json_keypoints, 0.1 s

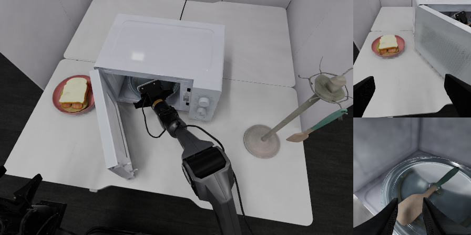R 527 62 101, 72 53 -44, 59 -81 -1, 36. L 110 289 267, 88 -6 -47, -5 -100 3, 100. Camera 98 -129 783, 42 7 -90, 16 -99 0
{"right": {"points": [439.8, -2.0, 153.2, 510.1, 84.6, 101.0, 543.1, 39.6, 100.7]}, "left": {"points": [4.4, 295.6, 323.7, 106.9, 229.1, 268.4, 112.8, 348.7, 265.2]}}

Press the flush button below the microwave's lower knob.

{"right": {"points": [460.3, 2.9, 142.8, 529.6, 86.7, 84.8, 562.4, 40.7, 84.9]}, "left": {"points": [4.5, 295.5, 323.8, 107.0, 228.9, 268.6, 112.9, 348.5, 265.2]}}
